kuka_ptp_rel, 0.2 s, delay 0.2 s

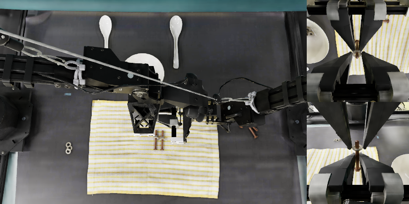R joints -1 22 43 0 -58 1, 3 27 103, 0 99 -12, 100 0 -1, 4. L joints 1 17 -4 0 77 0, 4 32 136, -1 -2 -100, -100 -1 1, 14. Camera -162 6 797, 27 1 -96, 2 -100 -1

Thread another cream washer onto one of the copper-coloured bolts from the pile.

R: GRIP(0.0)
L: PTP_REL {A1 0.17, A2 -0.01, A3 0.16, A4 0.00, A5 -0.07, A6 -0.21}
L: GRIP(27.2)
